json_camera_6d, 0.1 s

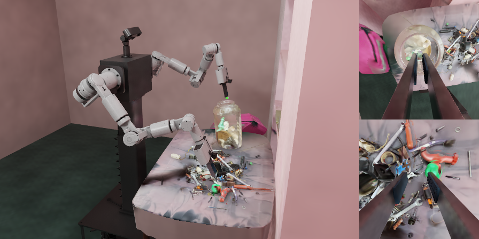R 179 276 1648, 41 88 24, -26 37 -89, 37. L 310 -162 2099, 21 96 19, -36 26 -90, 9. Camera 919, 0 -94 -34
{"right": {"position": [0.179, 0.276, 1.648], "rotation": [0.871, -0.305, -0.385, -0.263, 0.371, -0.890], "gripper": 0.037}, "left": {"position": [0.310, -0.162, 2.099], "rotation": [0.909, -0.120, -0.399, -0.359, 0.260, -0.896], "gripper": 0.009}}

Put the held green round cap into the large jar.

{"right": {"position": [0.165, 0.303, 1.627], "rotation": [0.856, -0.285, -0.431, -0.339, 0.322, -0.884], "gripper": 0.037}, "left": {"position": [0.310, -0.162, 2.100], "rotation": [0.909, -0.121, -0.399, -0.359, 0.260, -0.897], "gripper": 0.002}}
